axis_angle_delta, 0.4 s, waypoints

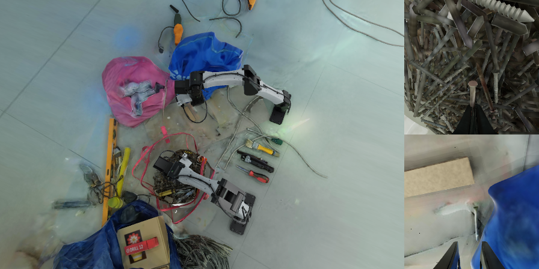R 449 -129 66, 6 -3 -100, 69 -72 6, 20. L 393 274 53, 19 -2 -98, -94 28 -19, 3. Camera 195 372 1281, 11 -27 -96, -92 -39 0

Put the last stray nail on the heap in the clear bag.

right position: 0.3 -0.1 -0.2; rotation: -0.71 -0.09 0.70 2.2; gripper: 1.8
left position: -0.5 0.7 -1.2; rotation: 0.52 0.74 0.42 2.0; gripper: 0.0
